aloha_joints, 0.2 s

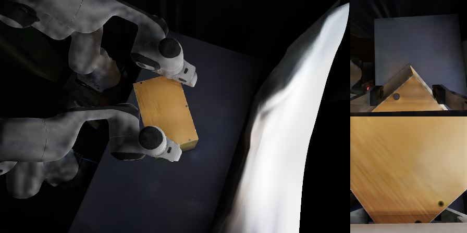R joints 26 -7 2 -142 4 134 -17, 405 -30 244, -3 4 -100, 100 -5 -3, 78. L joints 15 -27 -15 -159 -4 133 -37, 363 265 254, 0 6 -100, 100 -5 0, 78. Camera 532 -144 1301, -9 24 -97, 94 35 0
[0.264, -0.468, -0.259, -2.769, -0.073, 2.320, -0.654, 1.00, 0.452, -0.124, 0.037, -2.474, 0.070, 2.347, -0.296, 1.00]

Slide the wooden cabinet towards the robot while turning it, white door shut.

[0.247, -0.671, -0.365, -2.893, -0.080, 2.223, -0.901, 1.00, 0.466, -0.082, 0.022, -2.438, 0.123, 2.378, -0.512, 1.00]
